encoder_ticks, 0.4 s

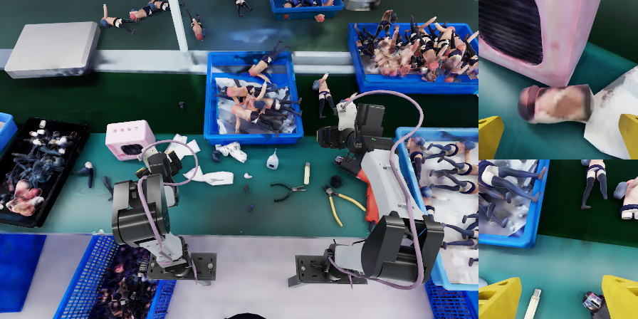R joints -7 80 61 -28 -12 -12, 386 -239 177, 68 13 -72, 18 -98 -1, 67. L joints 14 94 20 40 -14 -15, 340 357 35, 73 44 -53, 56 -82 9, 94. Camera -96 46 890, 47 2 -88, 2 -100 -1
1974,2962,2742,1724,1917,1913,67,2206,3113,2280,2505,1887,1875,94

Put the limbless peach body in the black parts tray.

1974,2962,2742,1724,1917,1913,67,2220,3212,2323,2578,1892,1877,94
